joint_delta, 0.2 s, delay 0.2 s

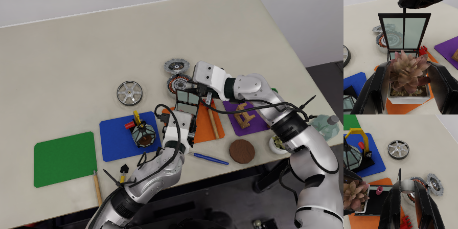R joints -66 -46 44 25 35 18 43, 429 -64 181, 53 71 -46, 85 -41 34, 17. L joints -42 21 -39 -14 -59 40 41, 365 -35 128, 84 -41 -36, -44 -90 0, 43. Camera 68 60 712, 47 -10 -88, -20 -98 0

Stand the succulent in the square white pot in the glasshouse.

R500500500500500500500498 L467473489573526476463489
